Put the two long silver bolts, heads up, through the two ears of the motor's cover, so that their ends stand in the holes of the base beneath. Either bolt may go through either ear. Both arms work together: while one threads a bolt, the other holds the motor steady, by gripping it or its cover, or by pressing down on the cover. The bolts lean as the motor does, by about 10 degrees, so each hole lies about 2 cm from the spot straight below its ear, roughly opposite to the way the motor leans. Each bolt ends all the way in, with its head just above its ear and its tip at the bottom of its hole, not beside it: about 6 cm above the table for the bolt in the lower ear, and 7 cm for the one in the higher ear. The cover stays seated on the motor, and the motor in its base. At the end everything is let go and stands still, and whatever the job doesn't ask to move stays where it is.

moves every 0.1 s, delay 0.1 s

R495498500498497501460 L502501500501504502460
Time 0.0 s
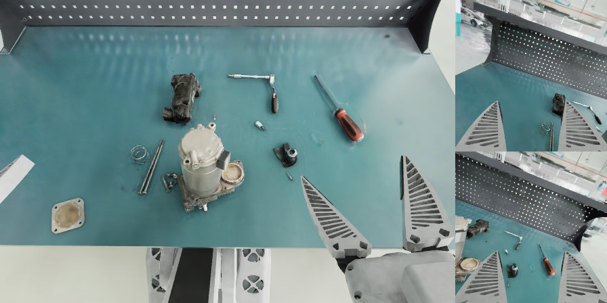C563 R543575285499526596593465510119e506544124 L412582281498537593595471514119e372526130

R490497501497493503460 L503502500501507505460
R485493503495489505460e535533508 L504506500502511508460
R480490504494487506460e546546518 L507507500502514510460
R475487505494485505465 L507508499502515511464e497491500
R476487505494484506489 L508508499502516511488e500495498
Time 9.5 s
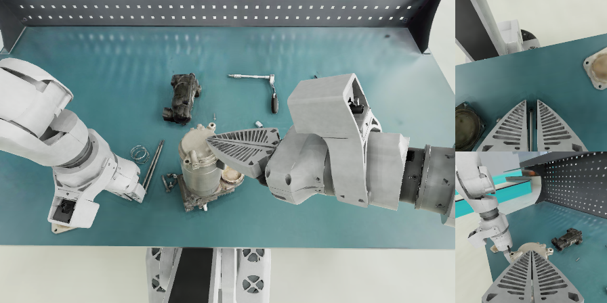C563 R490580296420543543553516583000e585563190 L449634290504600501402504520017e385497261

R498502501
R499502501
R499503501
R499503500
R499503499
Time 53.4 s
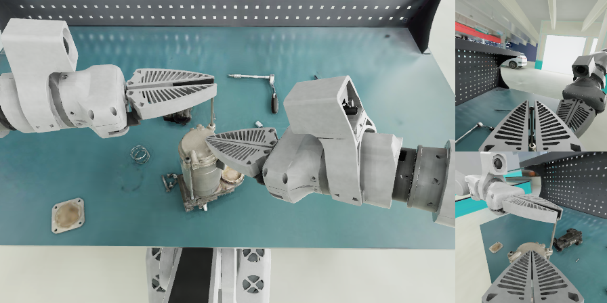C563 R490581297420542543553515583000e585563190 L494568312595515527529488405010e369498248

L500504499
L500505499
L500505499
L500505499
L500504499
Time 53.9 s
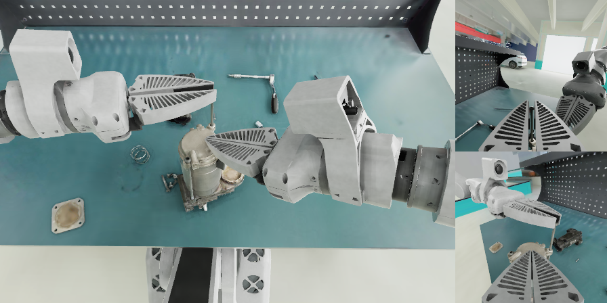C563 R490581297420542543553515583000e585563190 L493571312595515527529488405010e369499248

L500502500
hold
hold
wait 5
L500505498
L500510498
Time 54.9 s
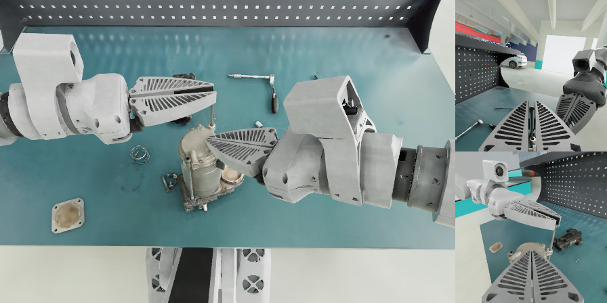C563 R490581297420542543553515583000e585563190 L493572312595514527529488405010e370500249

L500513498
L500513498
L499512498
L499511498
L500507499
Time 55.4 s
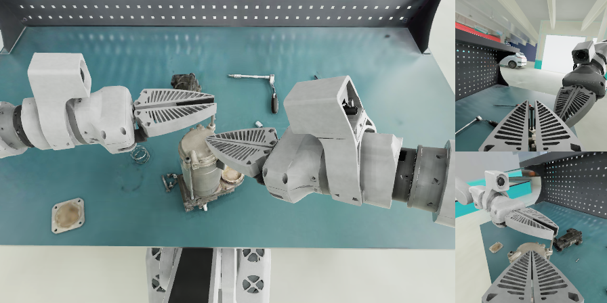C563 R490581297420542543553515583000e585563190 L493577310595514527529488405010e371503250

L500507500
L499507500
L499507499
L500504500
L500504500
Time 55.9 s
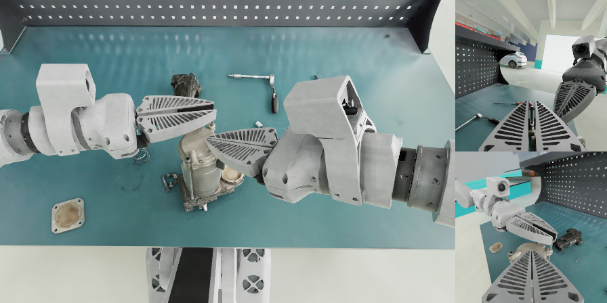C563 R490581297420542543553515583000e585563190 L493581310595514527529488405010e372506251

L500504500
L499505500
L499506500
L500504500
hold
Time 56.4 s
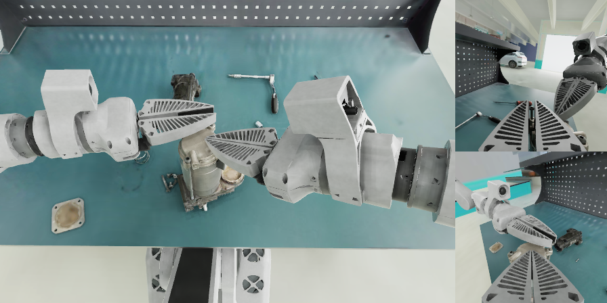C563 R490581297420542543553515583000e585563190 L493583310595515527529488405010e372507251

Le497503497
Le497503497
L498503499
L499502499
hold
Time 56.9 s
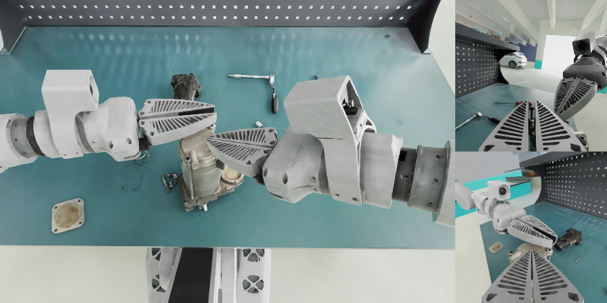C563 R490581297420542543553515583000e585563190 L493583310595514527529488405010e372508251

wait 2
L499502500
L499503499
L499504499
L499504500
L499504500
L500503500
L500503500
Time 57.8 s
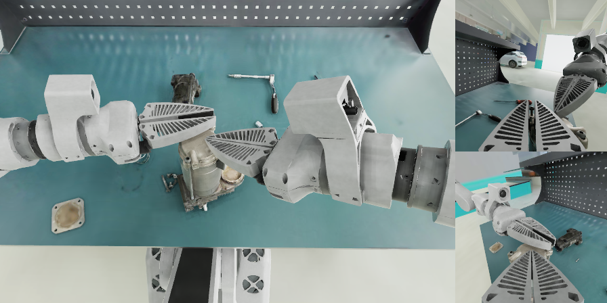C563 R490581297420542543553515583000e585563190 L493584310595515527529488405010e372509251

L500503500
L500503500
L500502500
hold
hold
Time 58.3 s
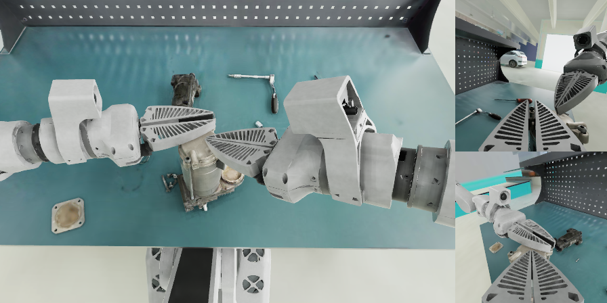C563 R490581297420542543553515583000e585563190 L492586309595515527529488405010e372510251

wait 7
L500501499
L500501499500500500514
L500500500500500500512
L500500501500500500510
hold
hold
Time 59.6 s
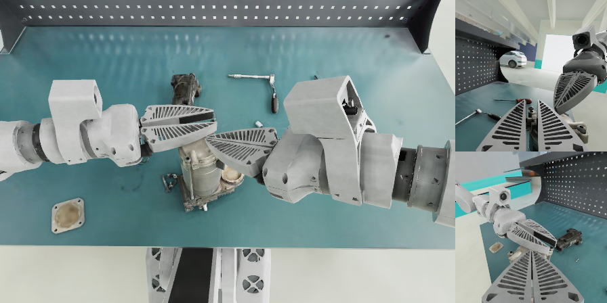C563 R490581297420542543553515583000e585563190 L493586309595515527529488405020e372510251

hold
R504494499 L493491500
R508486498 L486483499
R513480496 L476481498
R515480495 L470483496
R513485494 L472486497
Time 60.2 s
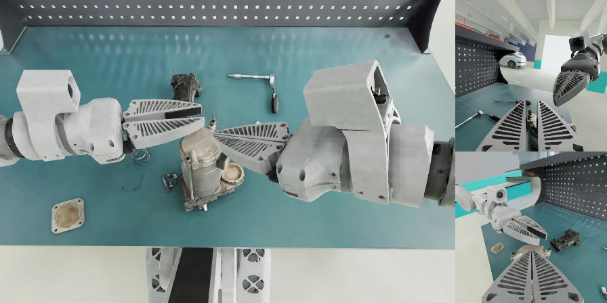C563 R494575296420542543553516583000e587561190 L486580308595514526528488405020e368506247

R513486493 L479490498500499500520
R513486493 L485493499500499500520
R512489494 L489496498500500500511
R510491495 L492497498
R508493496 L493498499
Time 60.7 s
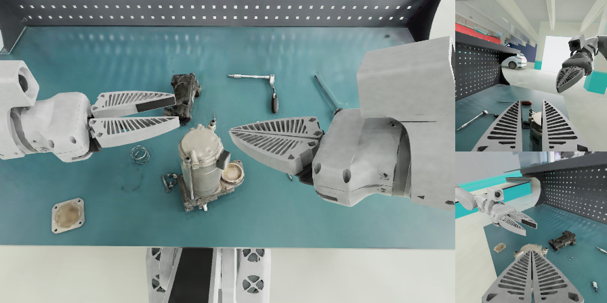C563 R500568293420543543553516583000e589558189 L478576307595514527528488405039e362503240

R504496498e505493493 L495500500
R503496499e506493493 L498501499
R506495501
R506495501
R504495500
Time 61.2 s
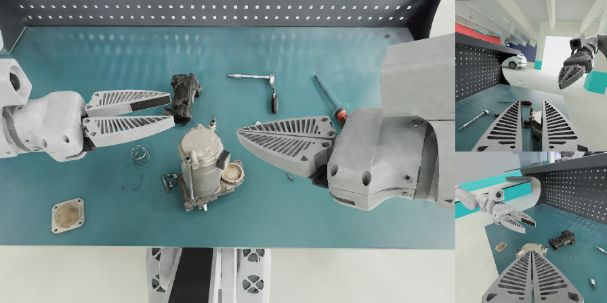C563 R502566292420543543553516583000e591556187 L476575307595514527529488405039e361502239

R504495500
R505495499
R505496499e504495493
R503498500e504495494
R502499502
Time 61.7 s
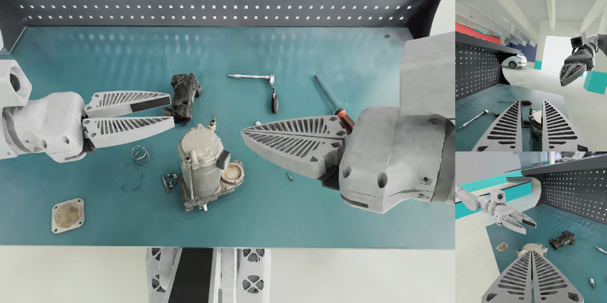C563 R503565290420543542553516583000e592555187 L476575307595514527529488405039e361502239

R502498503
R501497503
R501497503
R501497503
R501497502
R501497502
R501497503
R501497502
R501497502
R501498502
R501498502
R501497502
R501497502
R501497502
R501497502
R501498502
R501499502
R501499502
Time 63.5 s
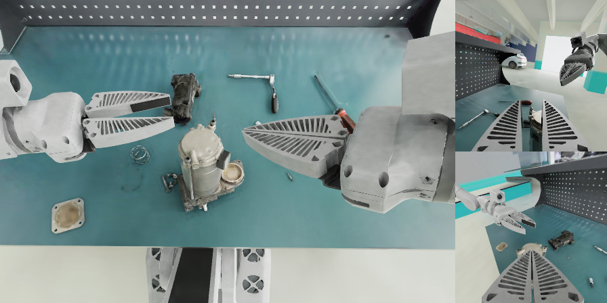C563 R504564291420543543553516583000e593554186 L476575306595514527529488405039e361502239

hold
hold
hold
hold
hold
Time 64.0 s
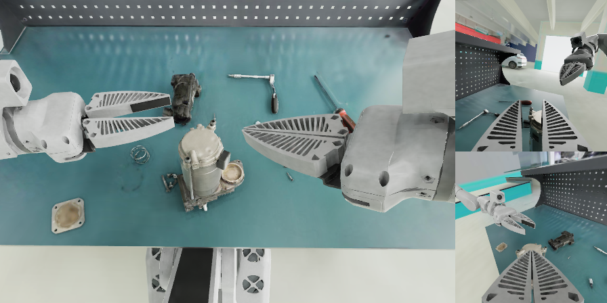C563 R504564291420543543553516583000e593554186 L476575306595514527529488405039e361502239

hold
hold
hold
hold
hold
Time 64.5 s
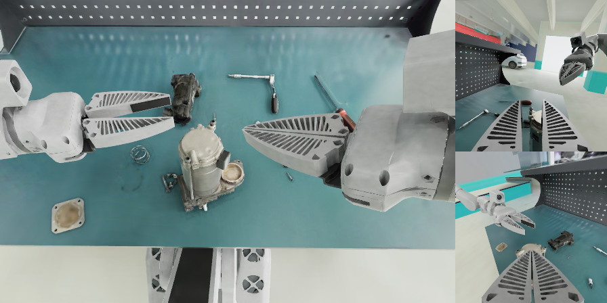C563 R504564291420543543553516583000e593554186 L476575306595514527529488405039e361502239

done
